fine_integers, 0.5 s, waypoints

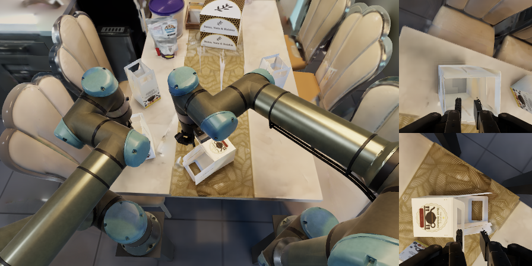R 270 84 231, 4 -7 -100, -55 83 -8, 27. L 325 331 242, 26 8 -96, 93 26 27, 19. Camera -146 49 942, 53 3 -85, 3 -100 -2
26952,8406,23078,-8906,29890,-1231,2651,32492,33101,24173,17891,23589,3295,1949

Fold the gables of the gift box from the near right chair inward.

27826,7119,20667,-9025,29842,-1228,2628,32502,33098,24192,17891,23599,3304,2036
